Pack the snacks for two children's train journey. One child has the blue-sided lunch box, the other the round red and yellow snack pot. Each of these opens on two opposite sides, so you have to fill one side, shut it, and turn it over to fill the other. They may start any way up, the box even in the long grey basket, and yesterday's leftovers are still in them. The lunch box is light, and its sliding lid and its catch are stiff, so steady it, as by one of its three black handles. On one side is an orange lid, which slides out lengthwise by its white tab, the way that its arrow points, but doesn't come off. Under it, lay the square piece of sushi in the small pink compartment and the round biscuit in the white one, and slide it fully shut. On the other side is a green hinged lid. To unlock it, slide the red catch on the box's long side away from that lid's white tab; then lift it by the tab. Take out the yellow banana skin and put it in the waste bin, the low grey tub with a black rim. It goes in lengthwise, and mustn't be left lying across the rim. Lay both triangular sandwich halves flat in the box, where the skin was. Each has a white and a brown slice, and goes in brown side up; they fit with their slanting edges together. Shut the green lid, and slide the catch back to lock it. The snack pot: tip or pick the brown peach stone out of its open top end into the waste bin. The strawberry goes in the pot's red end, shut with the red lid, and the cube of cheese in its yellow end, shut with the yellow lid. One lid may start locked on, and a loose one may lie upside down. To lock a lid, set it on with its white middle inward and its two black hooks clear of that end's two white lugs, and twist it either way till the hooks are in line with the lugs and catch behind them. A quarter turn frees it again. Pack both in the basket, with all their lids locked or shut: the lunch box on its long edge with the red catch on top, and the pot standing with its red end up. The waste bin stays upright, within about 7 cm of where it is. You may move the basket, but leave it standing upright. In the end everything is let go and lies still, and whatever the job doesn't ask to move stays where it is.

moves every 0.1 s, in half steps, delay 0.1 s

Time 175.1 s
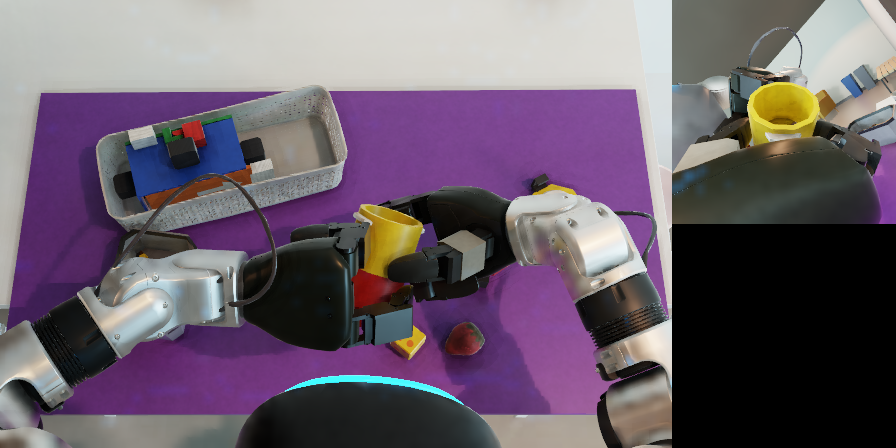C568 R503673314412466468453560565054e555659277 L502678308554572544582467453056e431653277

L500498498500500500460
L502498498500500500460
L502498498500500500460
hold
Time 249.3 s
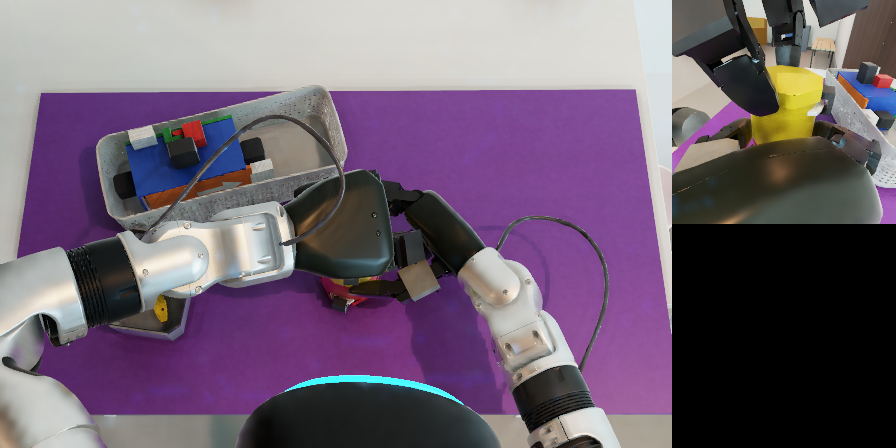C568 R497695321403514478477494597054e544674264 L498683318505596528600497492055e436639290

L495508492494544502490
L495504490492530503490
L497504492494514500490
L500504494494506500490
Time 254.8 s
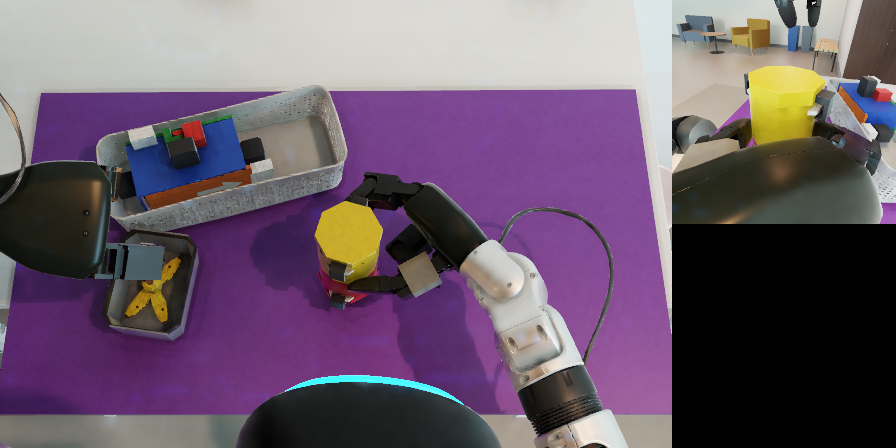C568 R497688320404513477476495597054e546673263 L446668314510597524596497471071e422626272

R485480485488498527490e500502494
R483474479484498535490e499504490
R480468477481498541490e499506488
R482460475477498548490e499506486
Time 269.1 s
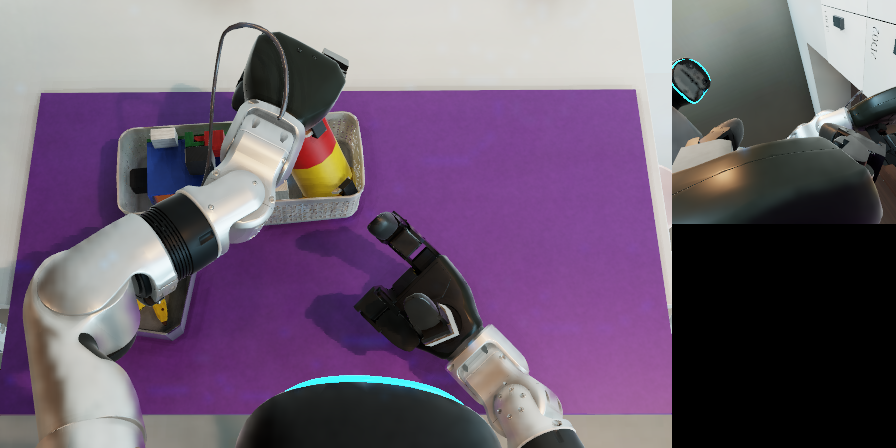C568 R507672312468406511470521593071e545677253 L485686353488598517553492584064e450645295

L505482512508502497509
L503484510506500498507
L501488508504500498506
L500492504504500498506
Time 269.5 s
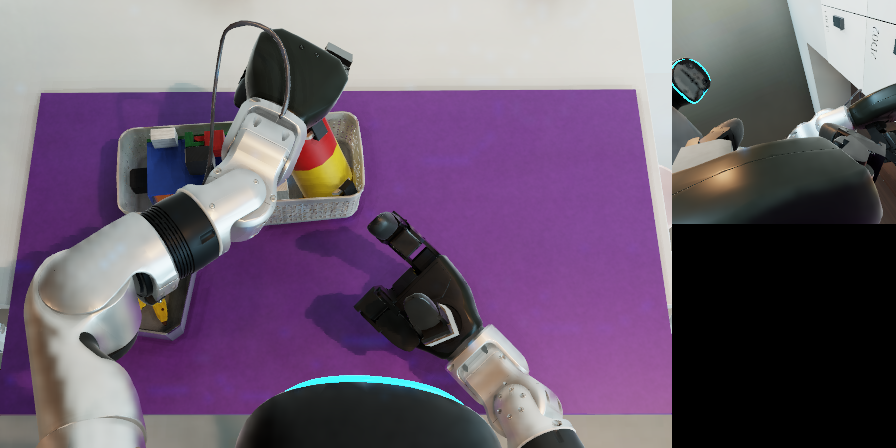C568 R507672312468406511470521593071e545677253 L486684354489597520553489584068e451645296

L500494502502500500505
L500496502502500500505
L500500500500500500505
L500500500500500500505
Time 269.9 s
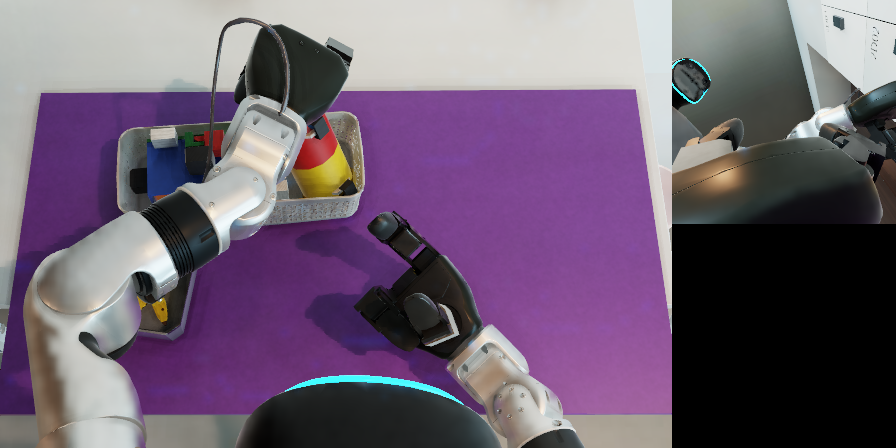C568 R507672312468406511470521593071e545677253 L486683354489597521554488584068e451645296

L500500500500500500505
L498500498490506499507
L498500496482512495507
L498500494474516494509
L497502492471516492508
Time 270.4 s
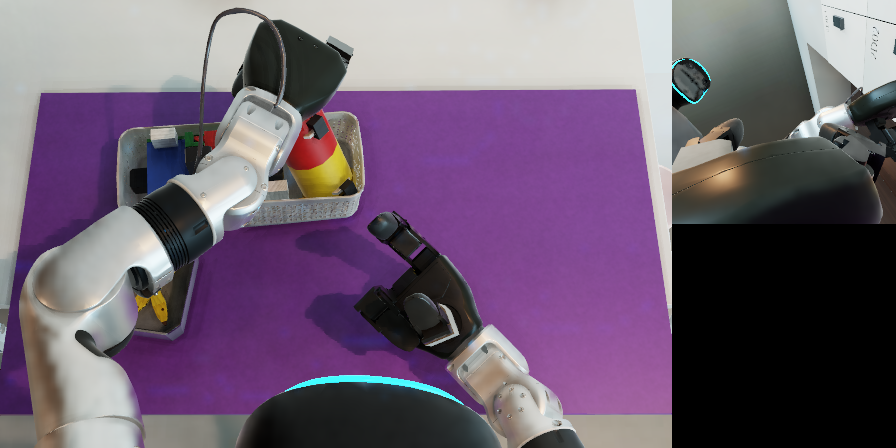C568 R507672312468406511470521593071e545677253 L485683354492599514558493581070e450643296

L497502490471518492509
L497502490471516490508
L499502492479510493507
L502502496488504495506
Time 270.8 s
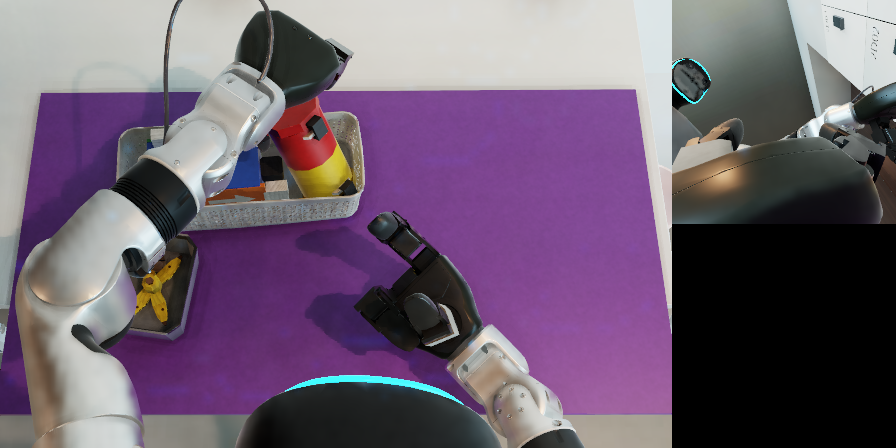C568 R507672312468406511470521593071e545677253 L484683353495600501565502576074e451641297

L506502496494502496460
L506500496496502496460
L506498498498502498460
L504500498498500498460
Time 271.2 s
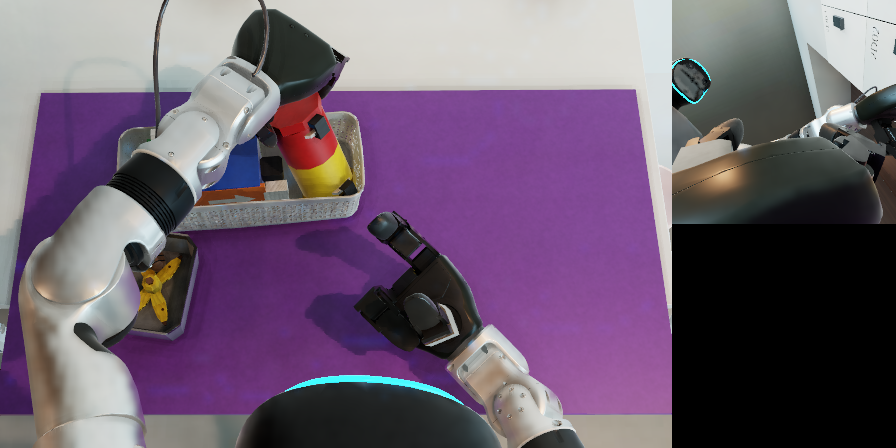C568 R507672312468406511470521593071e545677253 L485683353496600499566503575055e451641297

L502500498498500498460
L502500498500500498460
hold
hold
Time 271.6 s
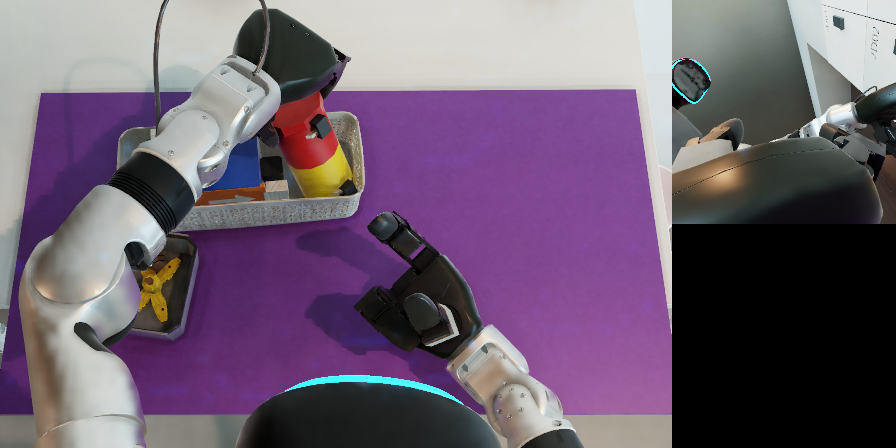C568 R507672312468406511470521593071e545677253 L485683353497600499566503575055e451641297

hold
hold
L502498500509502507490
L506492500515504513490
L510490497521506519490
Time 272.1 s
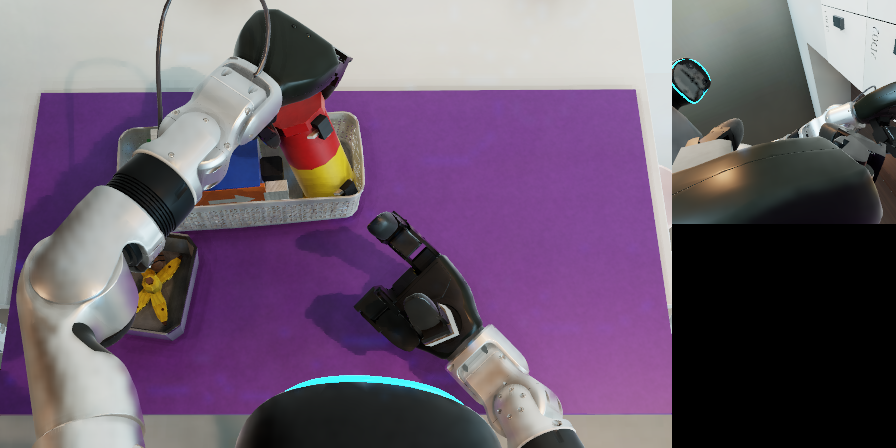C568 R507672312468406511470521593071e545677253 L486682352495600501566502575055e450641297

L510490497525504520490
L510490497527504520490
L508492495525504520490
L508496495525504520490
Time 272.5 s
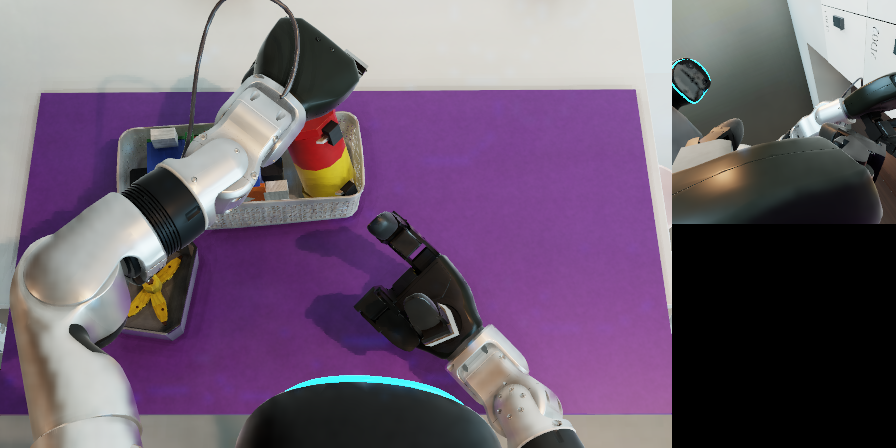C568 R507672312468406511470521593071e545677253 L488681351485598515569500573055e450641297

L508496493525504520490
L510498493527504520490
L513498491527506518490
L513502491525506518490
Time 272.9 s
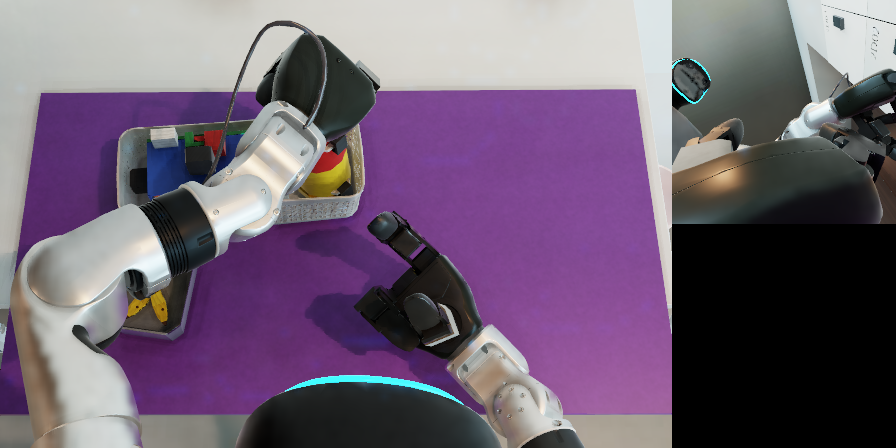C568 R507672312468406511470521593071e545677253 L489682350476593527570498571055e450642296

L511502491525506518490
L508500493519504513490
L504498498510502505490
L502494502
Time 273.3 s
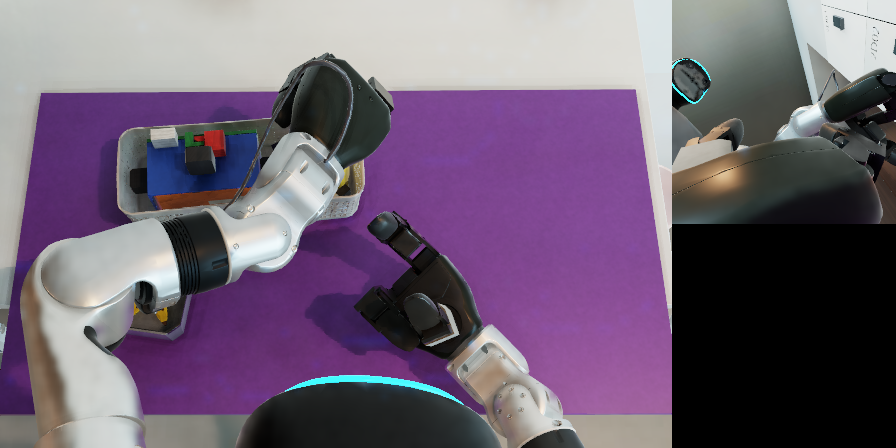C568 R507672312468406511470521593071e545677253 L491682348469588537573496569055e451643296

L500496504
L500496504
L500496504
L500496504
L500496502
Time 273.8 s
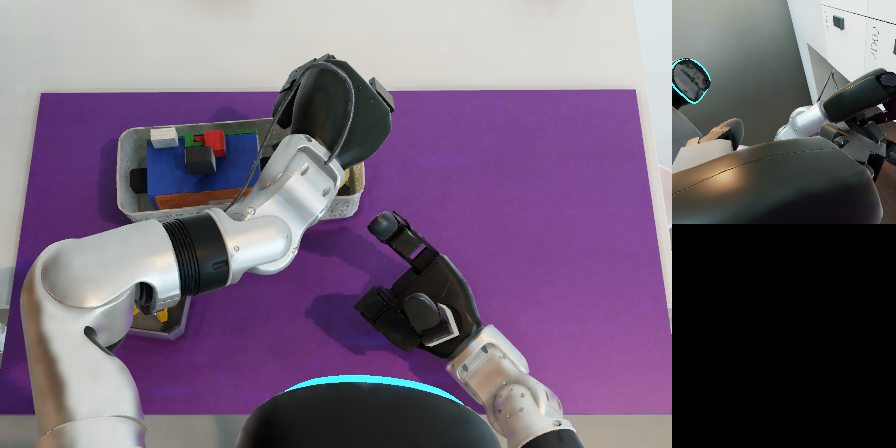C568 R507672312468406511470521593071e545677253 L491682348469587538573496568055e451643296

hold
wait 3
L500502504
L498506506
L500508504
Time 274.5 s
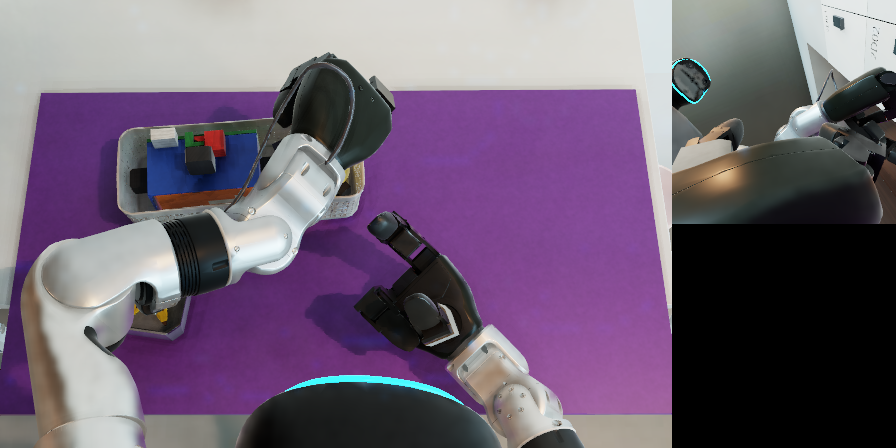C568 R507672312468406511470521593071e545677253 L491682348469587539573495568055e451643296

L502510500
L504508498
L502504498
L502502498500500500524
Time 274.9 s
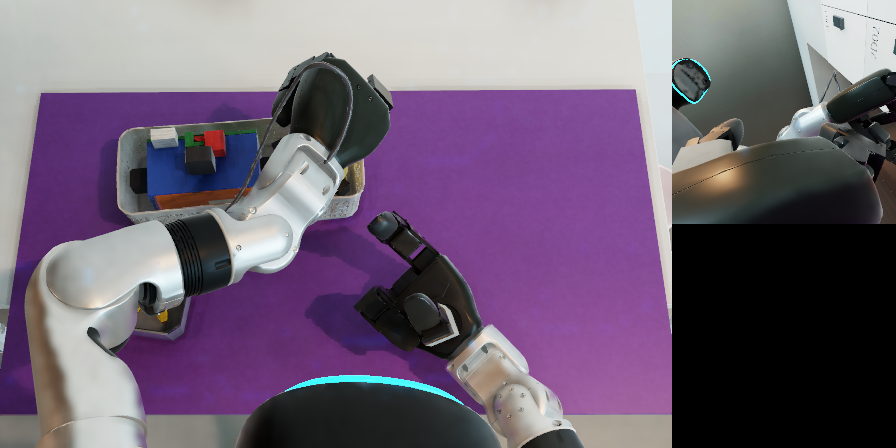C568 R507672312468406511470521593071e545677253 L491683349469587539573495569055e451644296

L502502498500500500524
L502502498500500500520
L502504498498502502513
L502504498498502502509
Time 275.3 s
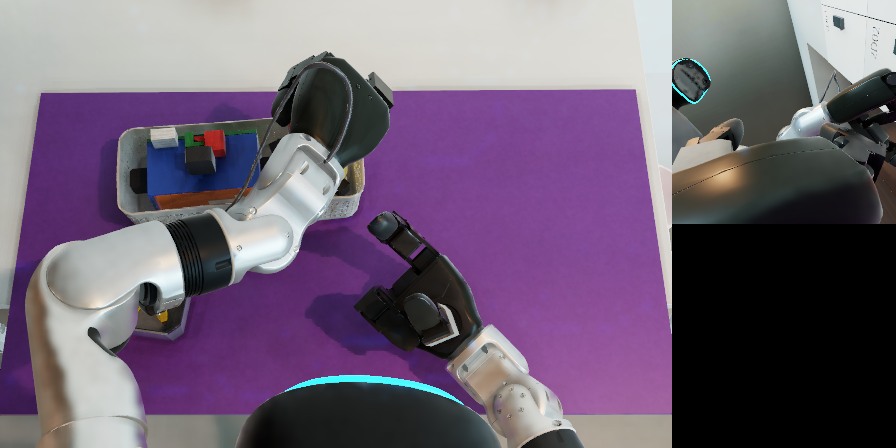C568 R507672312468406511470521593071e545677253 L491683349469587539572495569066e452644296

L502504498498502502507
L500502498500500500506
L498502500500500500506
L498500500500500500505
L498502500500500500505
L498502500500500500505
L498500500500500500505
L498500500500498500505
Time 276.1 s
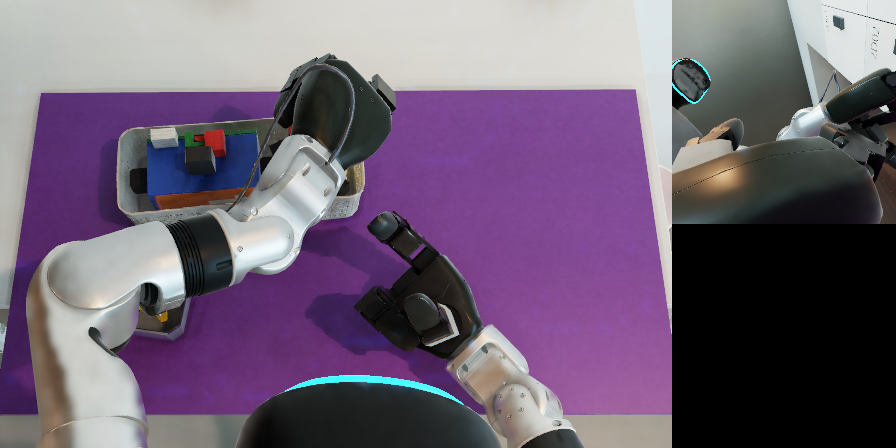C568 R507672312468406511470521593071e545677253 L491683349469587539573495568068e451644296

L507478489500498500505
L517456481500500500505
L496440474506516502500
L466438472510528505500
L428452471517544509492
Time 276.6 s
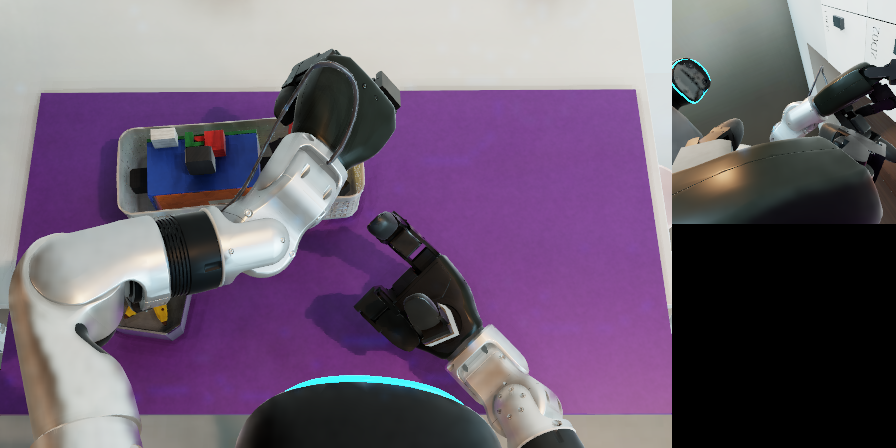C568 R507672312468406511470521593071e545677253 L489677346469586541575495566069e447640295

L421464465521562509492
L413496466521568511487
L419524464519570511488
L430562469517570511484
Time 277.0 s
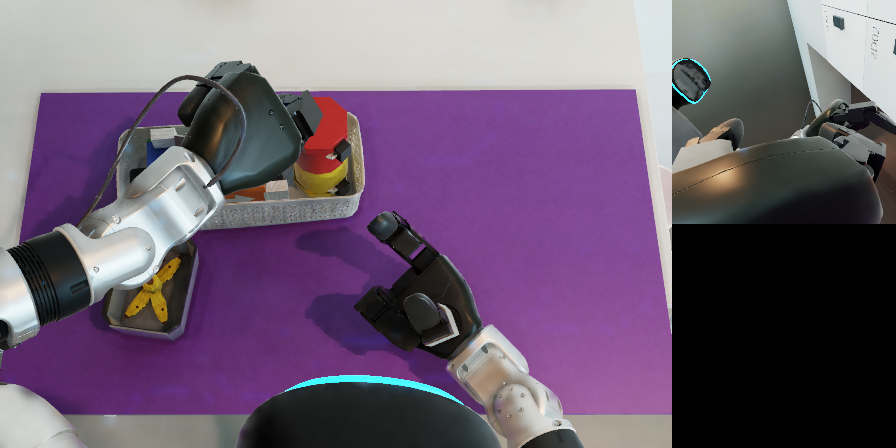C568 R507672312468406511470521593071e545677253 L471672341483576562594493533060e429633284

L426584477519564511488
L453564487513542507492
L474528496506518506500
L496504498
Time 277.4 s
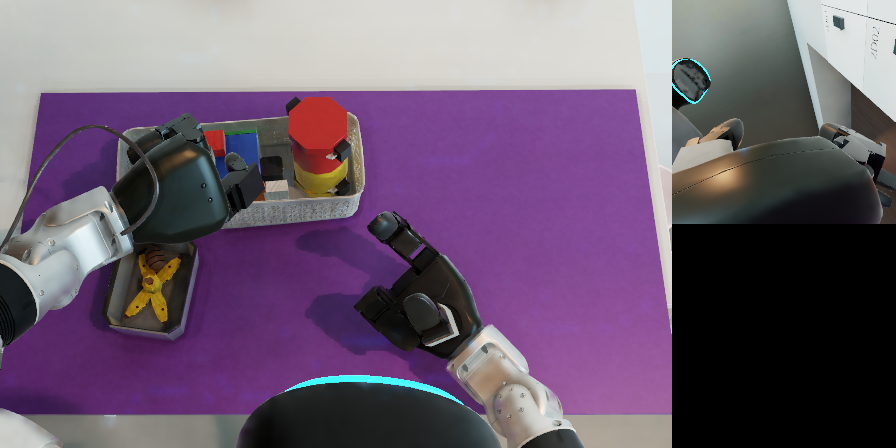C568 R507672312468406511470521593071e545677253 L462682339499570571600496506049e426635280

hold
hold
hold
R476498500506496472496 L496522522
R452498501514490443500 L493542543500498500500
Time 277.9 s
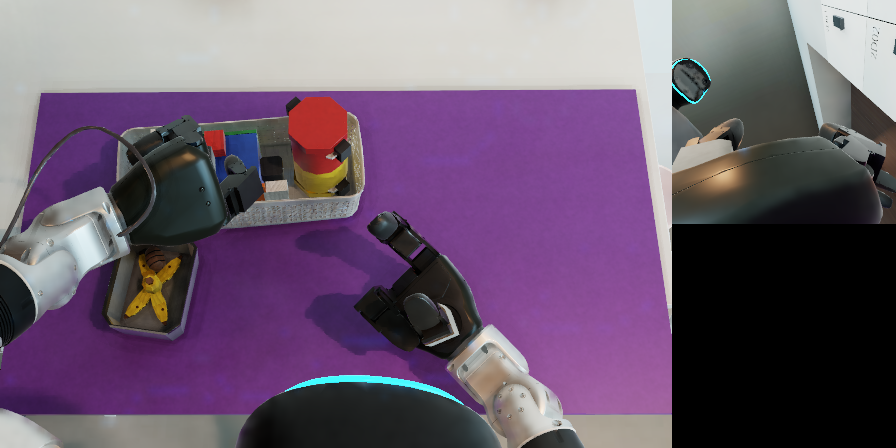C568 R507673312467406511471522593071e545676253 L462683339499570571600496505049e426636280

R442500502523488422495 L491542541
R444506504527488420500 L482524527500494502500
R454518507529490420493 L485508513
R463524511531494422494 L492504505
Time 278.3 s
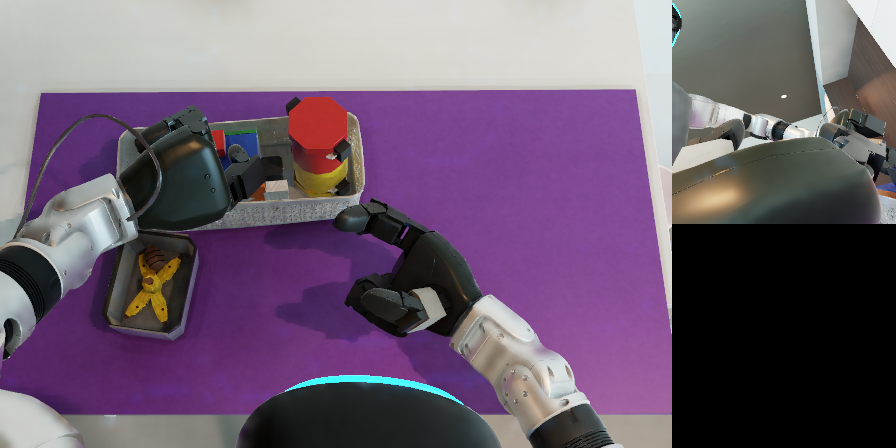C568 R497673313426433494474521594068e551673258 L461689345499570572600497505049e430640284

R475532514535496421491 L496502500498498498460
R481536515539498423493 L498502500498498498460
R489536521543498425490 L498502500498498498463
R496532524547500427493 L500502500498498498479
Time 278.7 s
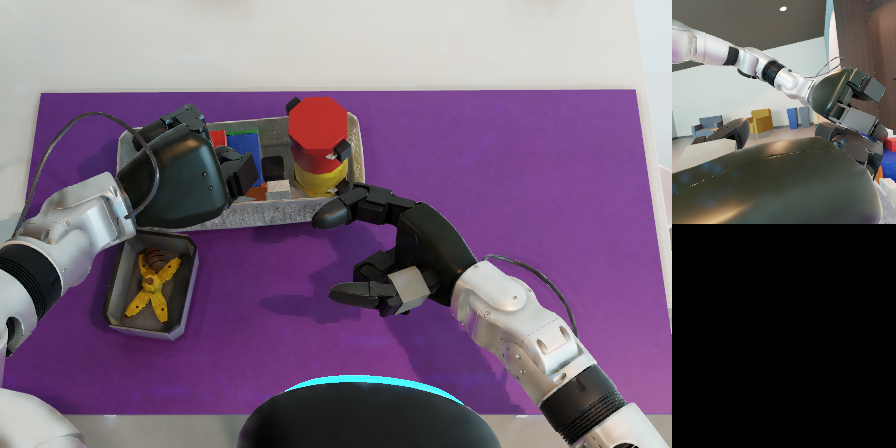C568 R492679316405475481478510597059e554669265 L461689345499570572600496505025e430640284

R504526532551500430490 L500488500498498500479
R508520535555500432493 L500476498498498500479
R515514541560500434490 L500464498
R519510545564498435493 L502452504
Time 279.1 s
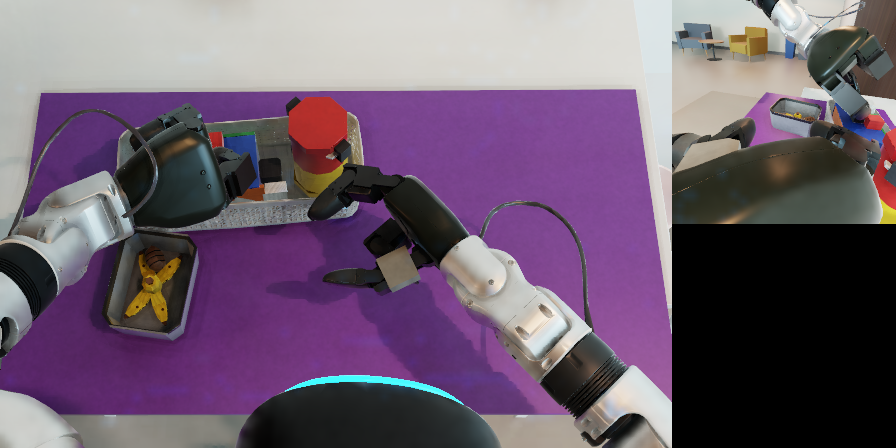C568 R492682321405521479476488596049e555664271 L460687344497572569600498507025e429638284

R519502547566496441491 L504442506
R519496547568494443493 L505434508506500496490
R517488547570492447490 L504428506506500496490
R517484547573490449493 L504424506
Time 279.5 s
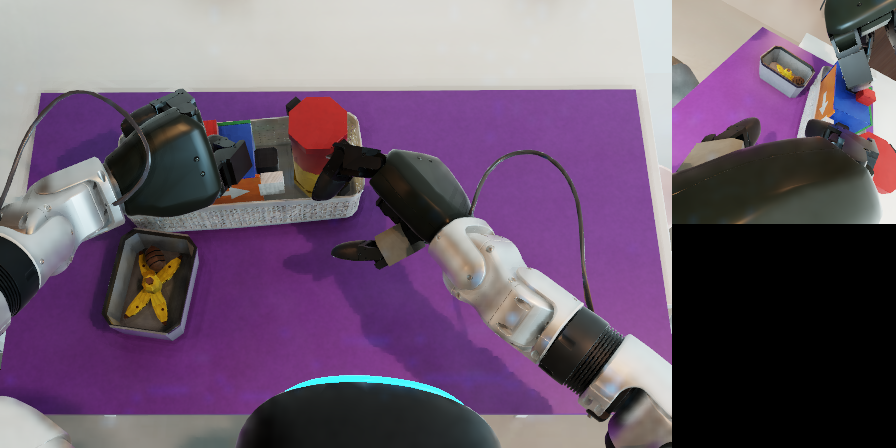C568 R494683327419558489462463585040e556659276 L460679344497572570600498507025e427633282

R513478545573486453491 L505438492
R513472545575484453493 L508456475
R509470541575482455490 L511474459
R507470538575478457493 L515480453506502498490
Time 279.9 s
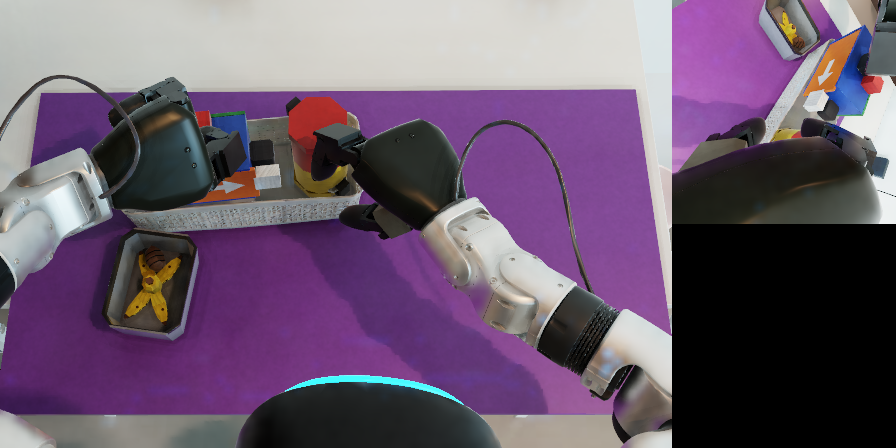C568 R494680332436577508444447563032e555655280 L460673341497572569600498507025e425629279

R504472532573474459491 L512482471506502498490
R502472530573472459493 L509482491508502497490
R498474522571468461491 L506484506508500499490
R493476517569466461493 L503484508508500499490
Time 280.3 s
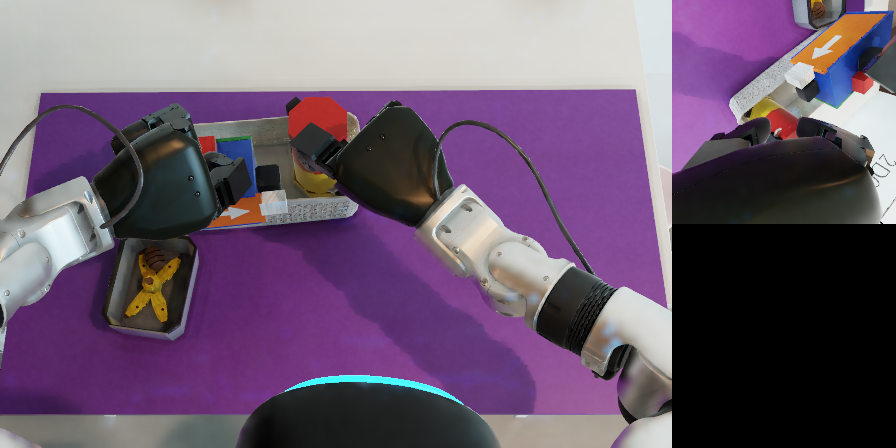C568 R493676336453581535420445522021e554650283 L461672335498573568600497507025e423628275

R491482511567462461491 L501484508508500499490
R491488509567462461493 L501484508508500499490
R490502503565458459493 L500488506
R492512499563456458500 L500492504
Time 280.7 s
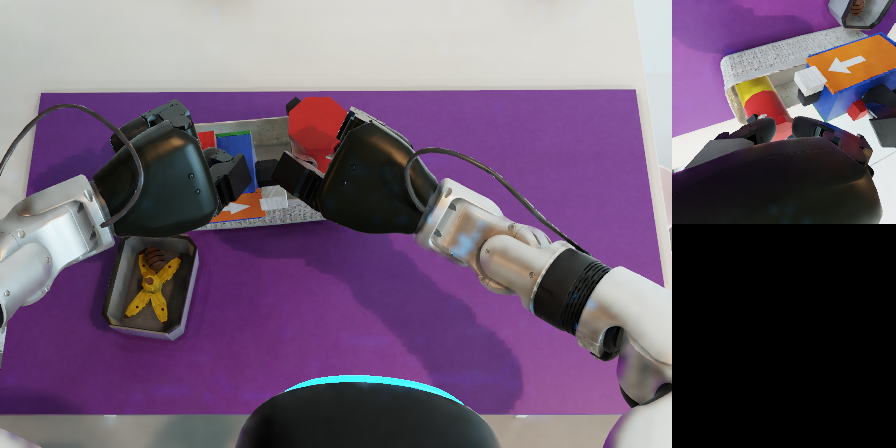C568 R491676336460576552409461487013e553647286 L461671336498571570600497507025e423628275

R494526496559452456491 L500496502
R496536494557452456493
R502524502538470471500
R507504510521488487500
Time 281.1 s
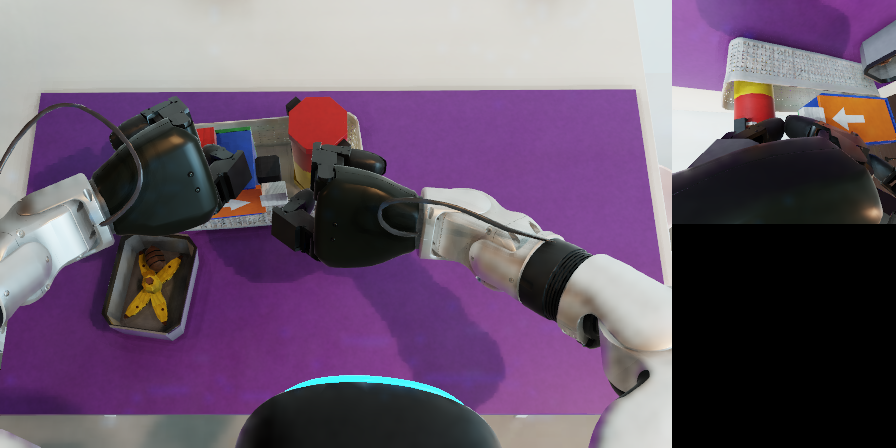C568 R488682333460567563413493452000e549646288 L462671336498571571600496507025e423628275

R507488514510500499500
R503484514508502501500
R503484516506502502500
R503484514
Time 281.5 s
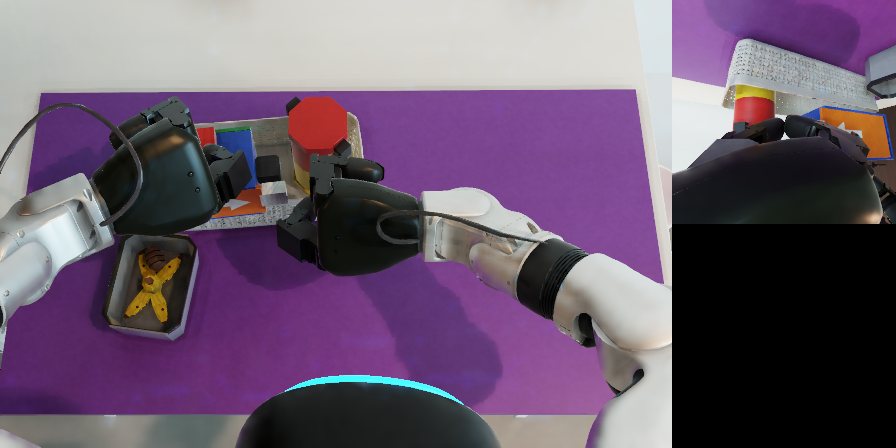C568 R489683333460565565415499448000e548646288 L462671336498570571600496507025e423628275

R503488512
R503490508
R502494506
R502496504
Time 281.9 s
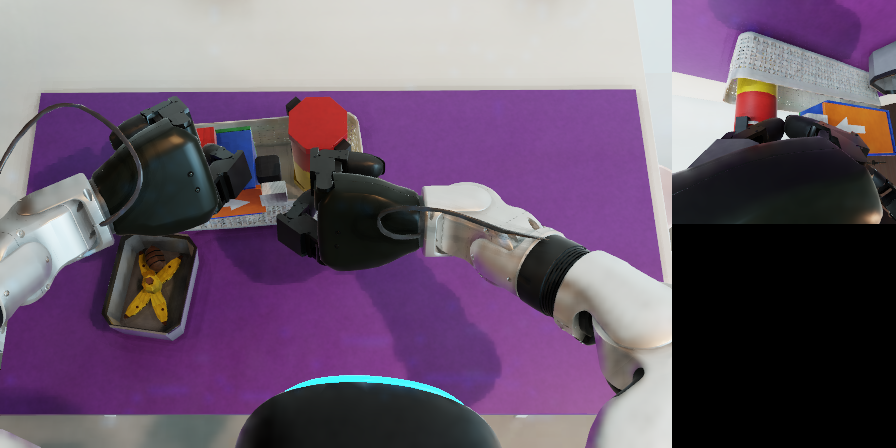C568 R489682334460564565414500449000e548646288 L462671336498570571600496507025e423628275

hold
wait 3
R494502504516482497500
R491504509532462492500
R491508515543452485500
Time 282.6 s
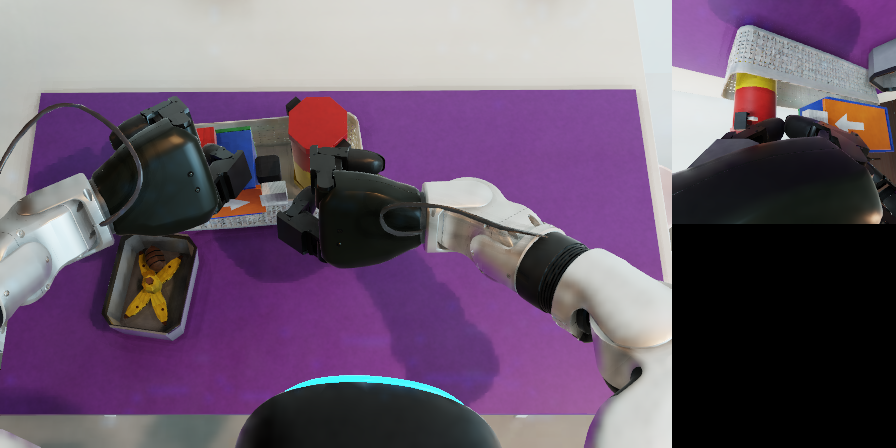C568 R487681334454559566420504441000e545646289 L462671336498570571600496507025e423628275

R497512516545452483500
R499510512529470488500
R503508508515488491500
R502508502504498494500
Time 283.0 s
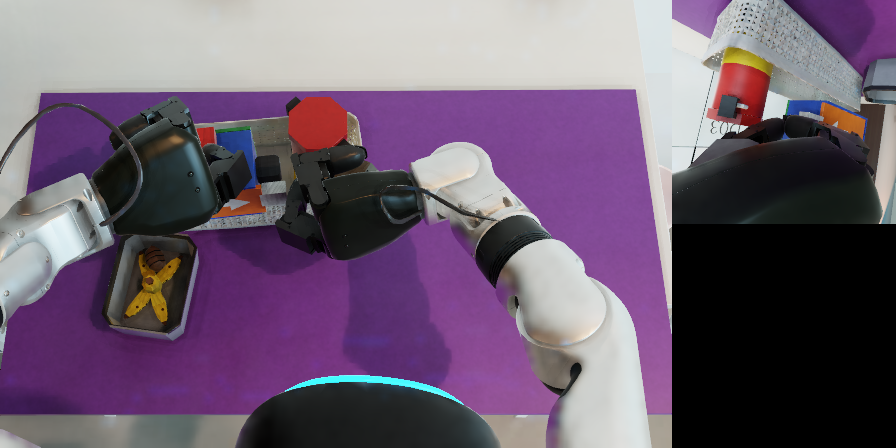C568 R486682336443549566434520428000e536649290 L462671336498570571600496507025e423628275

R490508495
R488506497
R488506497
R488506497
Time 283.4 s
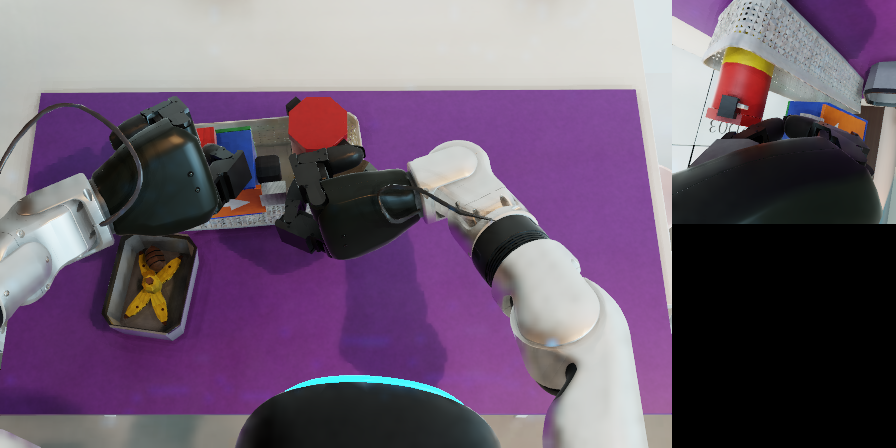C568 R484682336443549566434522428000e535649290 L461671336498570571600496507025e423628275

R488506497
R490506497
R494506498
R506506500
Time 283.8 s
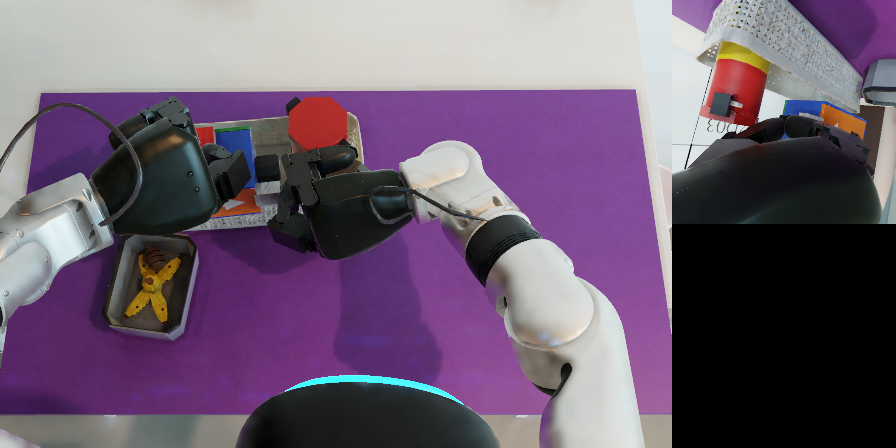C568 R483682336443549566434522428000e534649290 L461671336497570571600496507025e423628275

R516506499
R524506498
R528506498
R518506497
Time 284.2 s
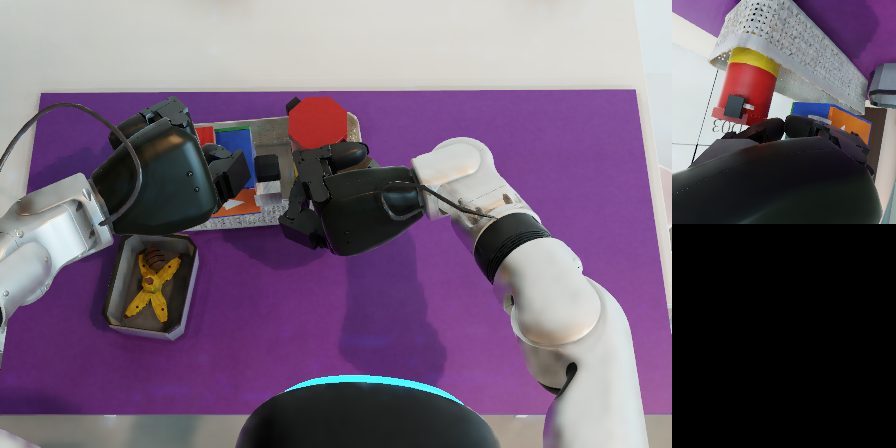C568 R487682337444549567434523428000e536648290 L461670336498570571600496507025e423628275

R508508495
R502508496
R500508496
R500508496
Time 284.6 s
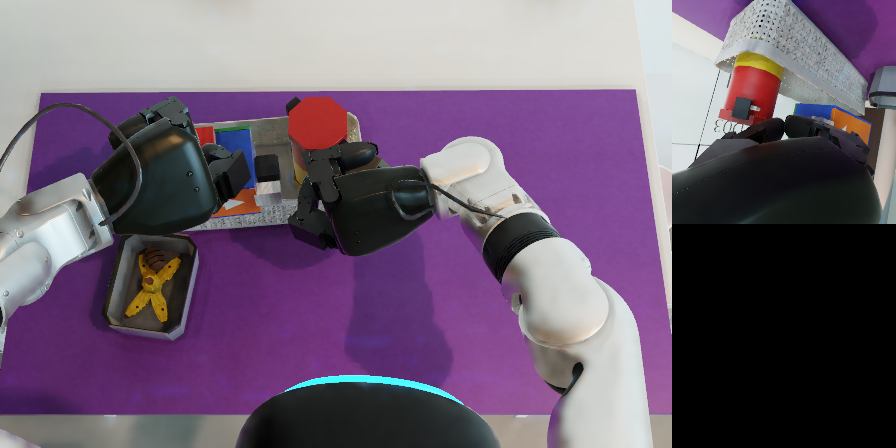C568 R488682337443549566435523428000e537648290 L461670336498570571600496507025e423628275

R500508496
R500506498
hold
hold
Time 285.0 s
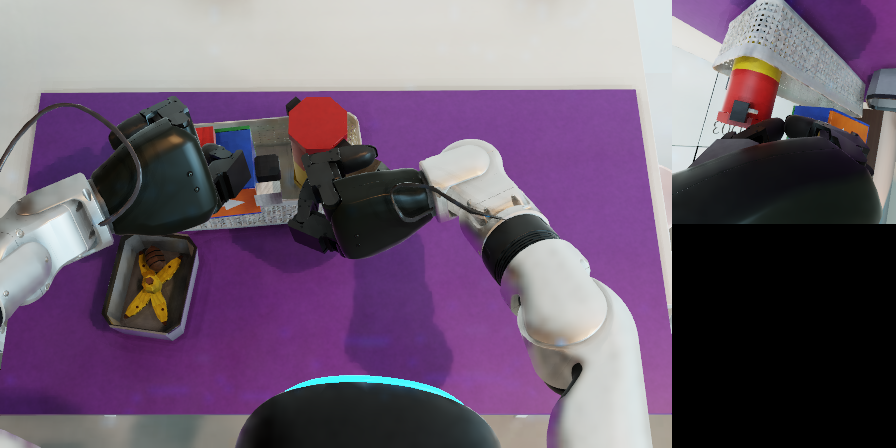C568 R488683337444550566435522428000e537649290 L461670336498570571600496507025e423628275

hold
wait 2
R517494489
R535488480
R542482469
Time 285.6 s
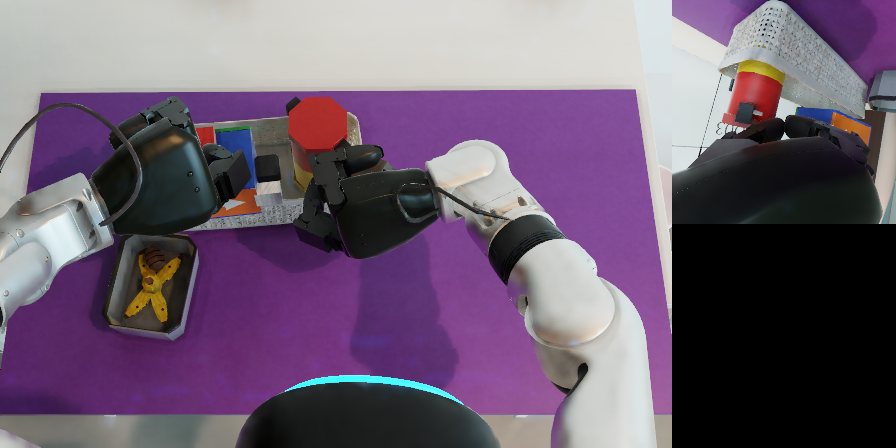C568 R493682336446550567433523429000e541647290 L461671336498570571600496507025e423628275

R532480464
R518486475
R503492486
R494494496
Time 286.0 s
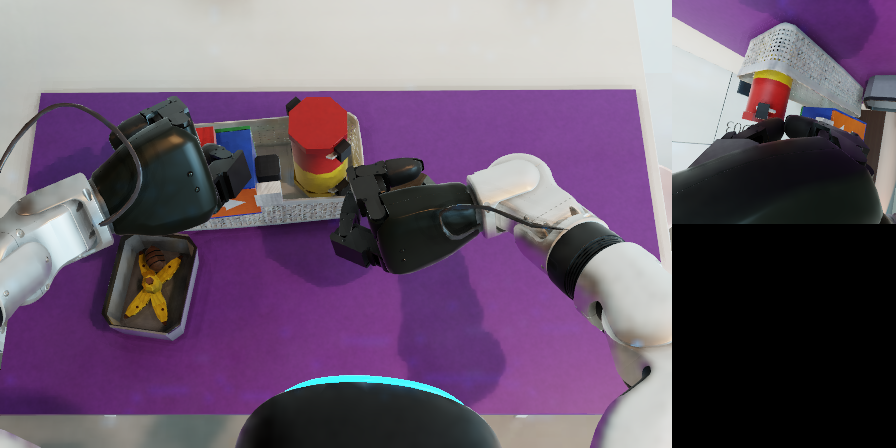C568 R497680332444550566435522428000e550644288 L461671336498570571600496507025e423628275

R498494502
R500494502
R500496502
hold
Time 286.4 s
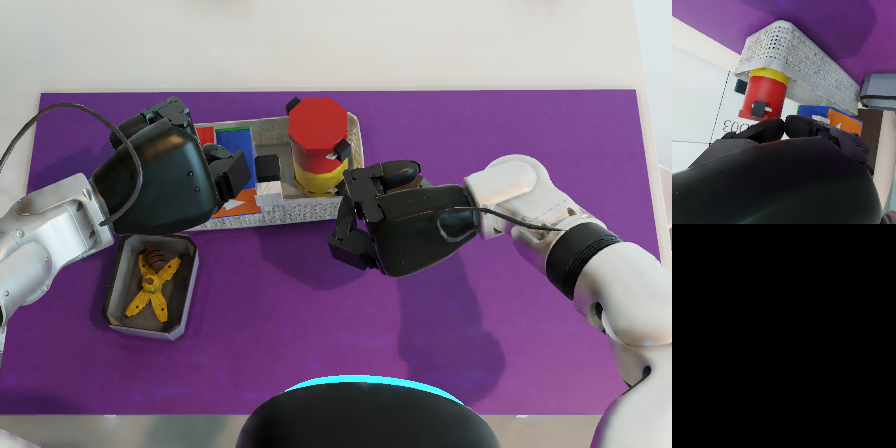C568 R497680331444550566435522427000e550644288 L461671336498570571600496507025e423628275

R500496502
R500496502
hold
hold
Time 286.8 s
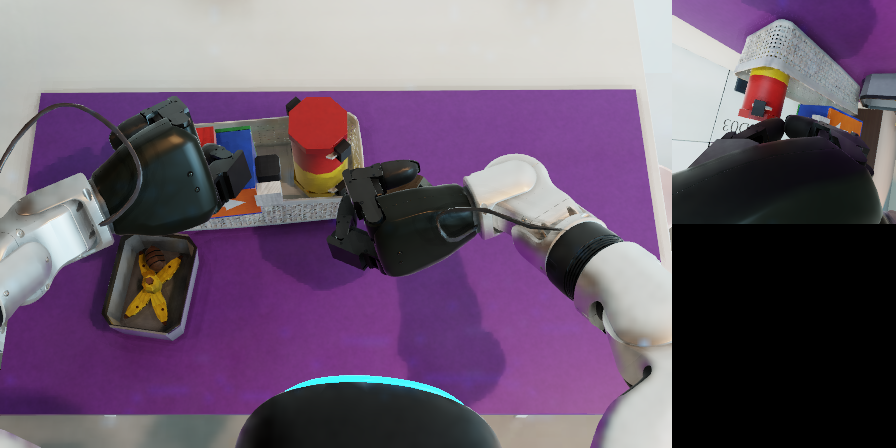C568 R497680332444550566435523428000e550644288 L461671336498570571600496507025e423628275

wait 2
R500498502500502502500e500500500
R498496504500506504500e502502498
R495490510499512510500e504506498
R493482519497520518500e506508496
R496474524496528524500e506512494
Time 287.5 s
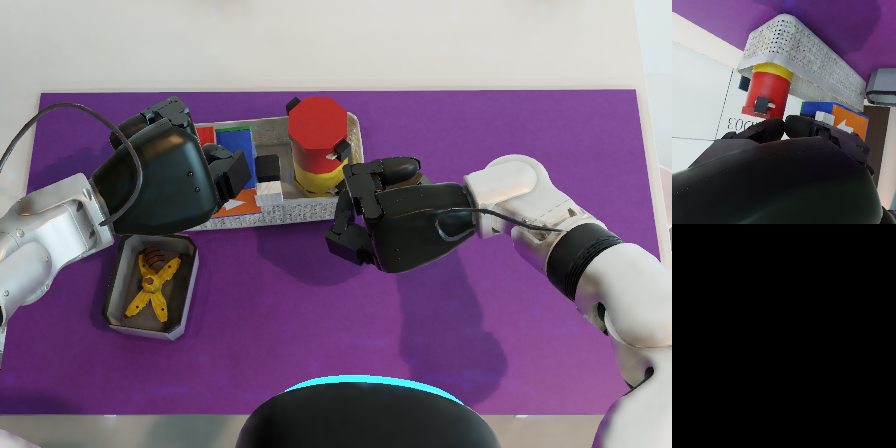C568 R496678333446547570430520432000e551644288 L461671336498570571600496507025e423628275

R498468530494536528500e509514491
R502462536490542535500e509516489
R509458541489546539500e509516489
R519456545487552541500e511518487
